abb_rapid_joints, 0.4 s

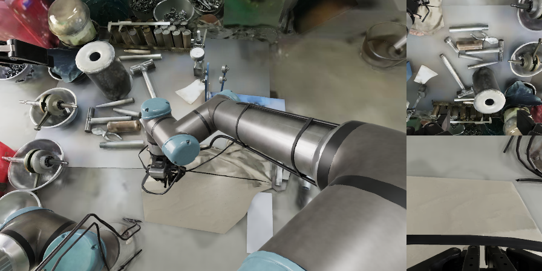R joints 129 -69 111 -110 -72 38, 204 140 21, -47 1 -88, 3 100 -1, 9. L joints 72 -127 111 -103 -81 -15, 374 366 429, 51 0 -86, 0 100 0, 88. Camera 79 -5 756, 39 4 -92, 3 -100 -3
T_ROB_R: MoveAbsJ [129.5,-69.0,111.1,-110.2,-72.2,37.8], vmax, fine, tool0;
T_ROB_R: g_MoveTo 8.9;
T_ROB_L: MoveAbsJ [72.4,-127.1,110.9,-103.1,-81.2,-15.2], vmax, fine, tool0;
T_ROB_L: g_MoveTo 87.6;

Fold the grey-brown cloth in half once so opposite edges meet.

T_ROB_R: MoveAbsJ [129.2,-69.4,111.1,-110.0,-71.9,37.4], vmax, fine, tool0;
T_ROB_R: g_MoveTo 0.0;
